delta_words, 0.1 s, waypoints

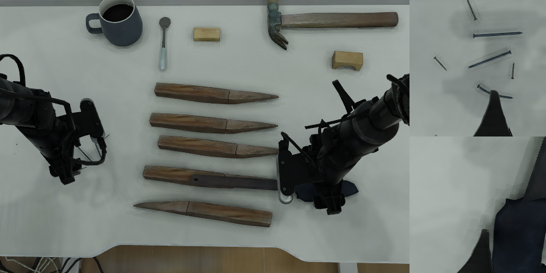R 184 816 262, -3 100 1, -13 -2 99, 69. L -284 787 308, 0 100 0, 38 0 -93, 49. Camera 842, -3 91 41, 100 3 0

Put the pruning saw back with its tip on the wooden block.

R right 1 up 45 near 2 tipnear 1 open 1 L near 1 tipleft 1 close 1
